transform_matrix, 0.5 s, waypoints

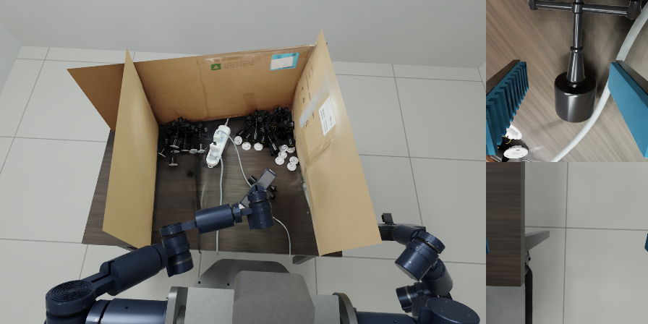R 311 -421 164, 32 2 -95, 4 -100 -1, 92. L 483 -15 50, 43 -6 -90, -72 57 -39, 47. Camera 76 50 1221, 40 0 -92, 5 -100 2
right matrix: 0.948 0.041 0.316 0.311 0.037 -0.999 0.019 -0.421 0.316 -0.006 -0.949 0.164; gripper: 0.092
left matrix: -0.540 -0.723 0.431 0.483 -0.817 0.573 -0.062 -0.015 -0.202 -0.386 -0.900 0.050; gripper: 0.047

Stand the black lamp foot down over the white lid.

right matrix: 0.948 0.041 0.316 0.311 0.037 -0.999 0.018 -0.423 0.316 -0.006 -0.949 0.165
left matrix: -0.543 -0.732 0.411 0.497 -0.814 0.579 -0.045 0.000 -0.205 -0.359 -0.911 0.031; gripper: 0.045
